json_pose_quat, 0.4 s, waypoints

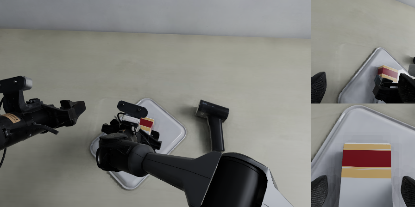R 289 54 54, 56 -11 -82, -23 -97 -2, 87. L 265 216 212, 70 -29 -65, -3 -92 38, 88. Camera 13 -21 704, 50 4 -87, 9 -100 0
{"right": {"position": [0.289, 0.054, 0.054], "rotation": [0.024, 0.947, -0.113, 0.298], "gripper": 0.087}, "left": {"position": [0.265, 0.216, 0.212], "rotation": [0.185, 0.907, 0.060, 0.374], "gripper": 0.088}}

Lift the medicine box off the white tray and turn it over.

{"right": {"position": [0.280, 0.033, 0.107], "rotation": [-0.013, 0.953, -0.097, 0.286], "gripper": 0.088}, "left": {"position": [0.265, 0.211, 0.208], "rotation": [0.184, 0.913, 0.055, 0.360]}}
